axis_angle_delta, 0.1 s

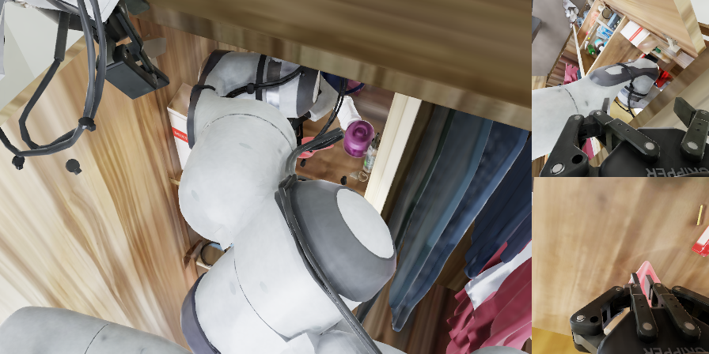R 534 89 14, 1 -8 -100, 98 20 -1, 13. L 282 220 468, 45 -18 -88, 82 47 32, 88. Camera -105 6 835, 56 13 -82, 22 -98 0

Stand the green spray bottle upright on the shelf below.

right position: 0.0 0.0 0.6; rotation: 0.21 0.83 0.52 0.1; gripper: 0.0
left position: 0.0 0.0 0.0; gripper: 8.8
